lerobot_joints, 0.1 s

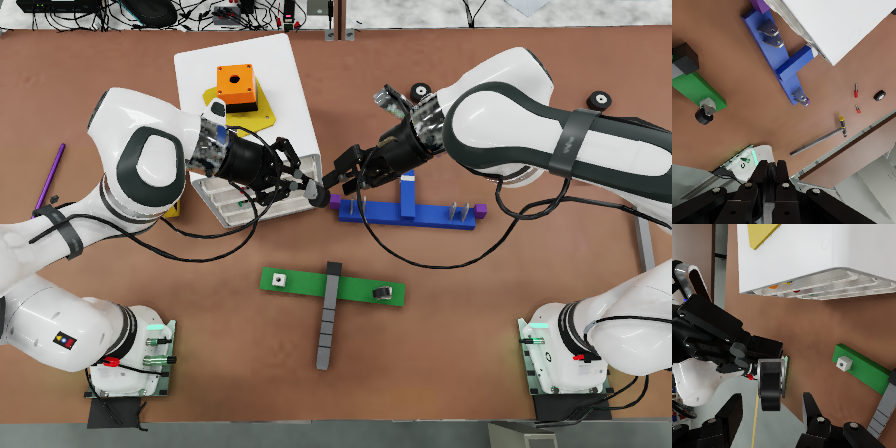R joints 36 -18 20 -134 68 136 -1, 222 18 391, -16 76 -63, 16 -61 -78, 55. L joints -28 -33 -25 -151 -76 138 -54, 244 78 357, 1 -77 -64, 81 -37 45, 10. Camera -98 20 1039, 36 0 -93, -1 -100 -1
{"right_j1.pos": 35.6, "right_j2.pos": -17.9, "right_j3.pos": 20.4, "right_j4.pos": -134.2, "right_j5.pos": 68.4, "right_j6.pos": 136.1, "right_j7.pos": -1.4, "right_grip.pos": 61, "left_j1.pos": -27.6, "left_j2.pos": -33.0, "left_j3.pos": -25.1, "left_j4.pos": -150.8, "left_j5.pos": -76.3, "left_j6.pos": 138.0, "left_j7.pos": -53.8, "left_grip.pos": 11}

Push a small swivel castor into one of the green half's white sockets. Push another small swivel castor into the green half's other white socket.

{"right_j1.pos": 36.3, "right_j2.pos": -13.0, "right_j3.pos": 22.3, "right_j4.pos": -131.9, "right_j5.pos": 69.4, "right_j6.pos": 140.1, "right_j7.pos": -2.0, "right_grip.pos": 62, "left_j1.pos": -27.6, "left_j2.pos": -33.0, "left_j3.pos": -25.1, "left_j4.pos": -150.8, "left_j5.pos": -76.3, "left_j6.pos": 138.0, "left_j7.pos": -53.8, "left_grip.pos": 1}
